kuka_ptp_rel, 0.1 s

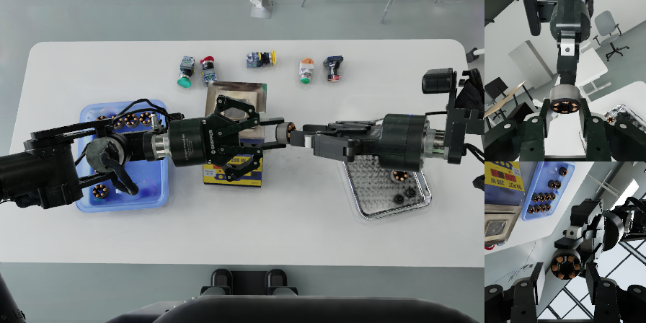R joints 107 -62 -29 110 -41 20 21, 327 -75 349, 23 87 -43, -50 49 71, 46. L joints -78 36 15 -94 -50 -41 2, 336 -36 331, 13 -99 0, -84 -11 -54, 34. Camera 135 1 859, 28 3 -96, 2 -100 -3

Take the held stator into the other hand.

R: PTP_REL {A1 0.36, A2 0.23, A3 -0.01, A4 -0.68, A5 0.12, A6 1.18, A7 0.20}
R: GRIP(41.5)
L: PTP_REL {A1 0.05, A2 0.01, A3 -0.07, A4 -0.01, A5 0.03, A6 0.04, A7 0.03}
L: GRIP(21.7)
